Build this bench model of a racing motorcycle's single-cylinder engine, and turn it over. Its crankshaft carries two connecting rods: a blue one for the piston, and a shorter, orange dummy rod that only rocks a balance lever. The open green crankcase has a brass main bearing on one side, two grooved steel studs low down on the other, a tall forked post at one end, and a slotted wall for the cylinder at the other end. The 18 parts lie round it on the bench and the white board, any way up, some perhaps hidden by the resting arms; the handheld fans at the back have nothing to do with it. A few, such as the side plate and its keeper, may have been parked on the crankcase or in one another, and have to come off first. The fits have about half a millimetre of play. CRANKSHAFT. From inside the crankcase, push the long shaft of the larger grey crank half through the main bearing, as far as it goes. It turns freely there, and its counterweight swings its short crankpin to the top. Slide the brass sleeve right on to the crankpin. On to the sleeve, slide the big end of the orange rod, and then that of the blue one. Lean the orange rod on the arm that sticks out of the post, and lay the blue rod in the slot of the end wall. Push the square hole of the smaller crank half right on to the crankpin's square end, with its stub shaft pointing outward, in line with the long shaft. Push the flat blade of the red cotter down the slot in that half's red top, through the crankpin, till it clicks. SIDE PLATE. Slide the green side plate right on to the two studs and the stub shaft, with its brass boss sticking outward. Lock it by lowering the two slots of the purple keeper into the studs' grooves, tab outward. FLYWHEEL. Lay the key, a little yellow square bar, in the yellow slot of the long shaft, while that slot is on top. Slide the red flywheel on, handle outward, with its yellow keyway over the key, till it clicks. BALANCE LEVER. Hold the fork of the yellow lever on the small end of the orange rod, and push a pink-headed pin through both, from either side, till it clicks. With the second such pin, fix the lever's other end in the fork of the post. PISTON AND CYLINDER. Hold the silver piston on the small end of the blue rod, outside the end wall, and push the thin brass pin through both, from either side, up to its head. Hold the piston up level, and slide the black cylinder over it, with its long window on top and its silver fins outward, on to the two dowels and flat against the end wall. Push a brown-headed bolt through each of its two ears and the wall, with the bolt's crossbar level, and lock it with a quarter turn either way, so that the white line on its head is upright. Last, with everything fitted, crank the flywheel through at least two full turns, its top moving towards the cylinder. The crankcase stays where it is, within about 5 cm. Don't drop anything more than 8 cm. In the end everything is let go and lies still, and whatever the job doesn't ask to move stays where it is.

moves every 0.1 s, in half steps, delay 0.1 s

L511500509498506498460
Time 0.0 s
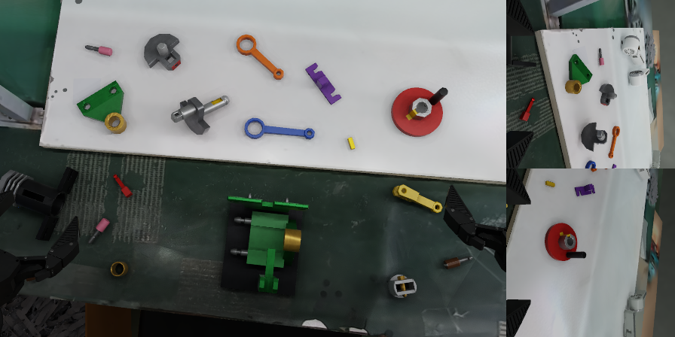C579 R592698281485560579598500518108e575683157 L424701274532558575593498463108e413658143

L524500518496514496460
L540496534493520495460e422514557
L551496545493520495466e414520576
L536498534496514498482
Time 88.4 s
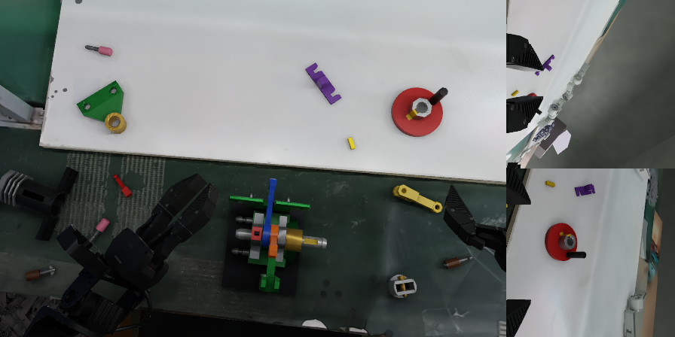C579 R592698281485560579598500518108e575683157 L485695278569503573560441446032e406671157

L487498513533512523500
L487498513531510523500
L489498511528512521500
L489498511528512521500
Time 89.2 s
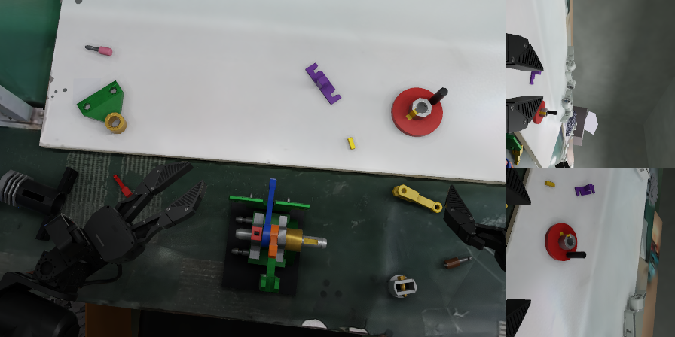C579 R592698281485560579598500518108e575683157 L481694281580497560559488420032e400675169

L492500503518510518500
L491500507518508516500
L491500507518510516500
L490500505520512520500
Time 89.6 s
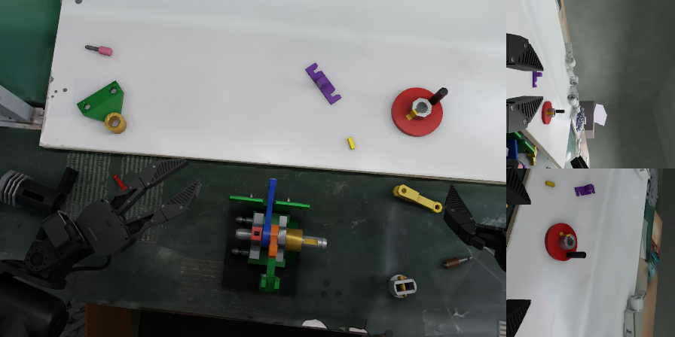C579 R592698281485560579598500518108e575683157 L480694282584500554554503416032e397675173

L491498507516508516500
L496500502507504507500
hold
hold
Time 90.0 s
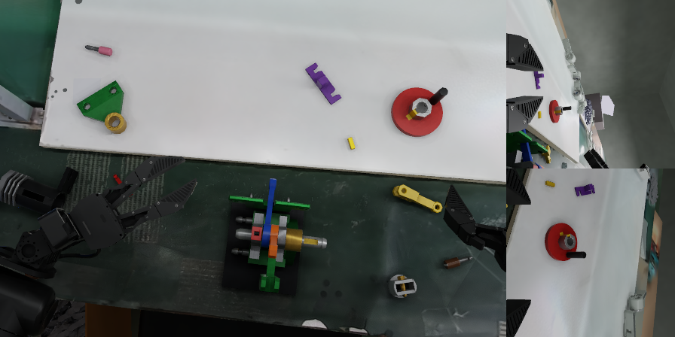C579 R592698281485560579598500518108e575683157 L479694283586503551550514414032e395675177

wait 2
L496500502509506513500
L490502505519512524500
L485498508525514527500
L485500508523514528500
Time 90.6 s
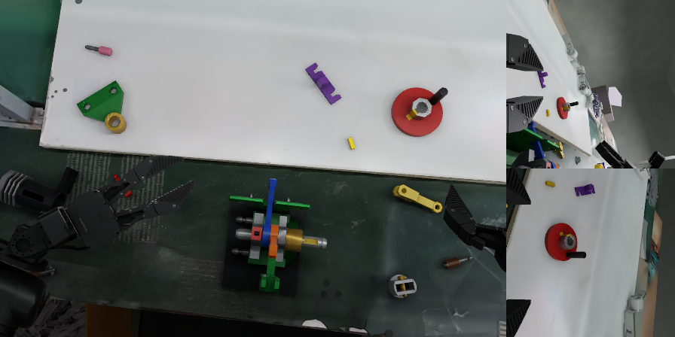C579 R592698281485560579598500518108e575683157 L478694283589508546542527413032e392674180

L485500506521514530500
L487500505521514530500
L488498503521514530500
L489498505521512530500
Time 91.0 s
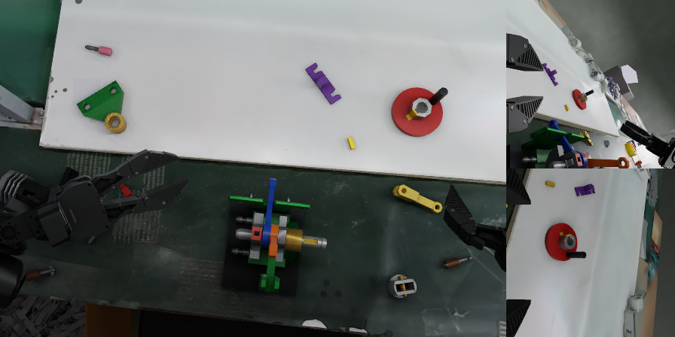C579 R592698281485560579598500518108e575683157 L475696284590521539525547416032e386670186

L487496505519512530500
L486498503518512532500
L488500501518512532500
L488502499518512532500
